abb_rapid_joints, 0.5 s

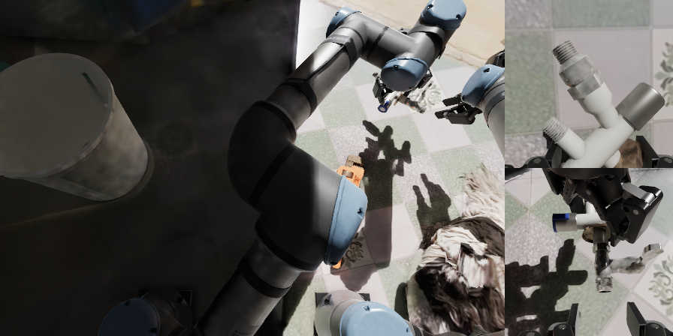R joints -118 -109 -101 -54 119 -79, 533 -508 158, 31 39 -87, 79 -61 1, 47. L joints -127 -146 -42 -75 87 -47, 611 -409 99, 5 -11 -99, 17 -98 12, 70. Camera 96 -10 828, 36 2 -93, 1 -100 -2
T_ROB_R: MoveAbsJ [-117.6,-109.4,-101.1,-53.6,119.2,-78.8], vmax, fine, tool0;
T_ROB_R: g_MoveTo 46.6;
T_ROB_L: MoveAbsJ [-126.7,-146.1,-42.2,-75.3,86.6,-46.8], vmax, fine, tool0;
T_ROB_L: g_MoveTo 70.3;

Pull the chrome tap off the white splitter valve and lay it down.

T_ROB_R: MoveAbsJ [-117.3,-109.7,-101.3,-53.1,119.1,-78.4], vmax, fine, tool0;
T_ROB_R: g_MoveTo 45.8;
T_ROB_L: MoveAbsJ [-126.9,-146.7,-41.5,-75.6,86.6,-46.9], vmax, fine, tool0;
T_ROB_L: g_MoveTo 30.6;
